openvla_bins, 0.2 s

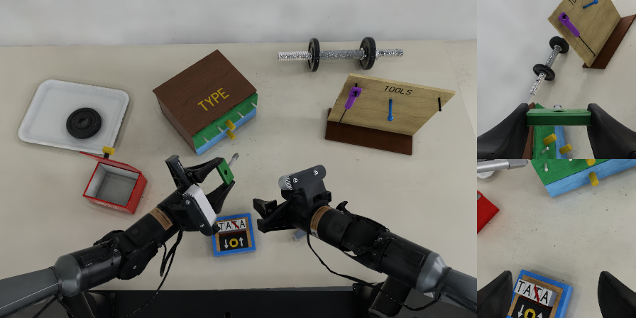R 68 79 711, -54 -19 82, 83 -28 49, 65. L -32 29 670, 67 -55 49, 42 83 36, 46. Camera 865, 1 -38 -92

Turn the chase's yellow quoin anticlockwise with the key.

128 132 132 146 126 108 171 128 128 128 128 128 128 89
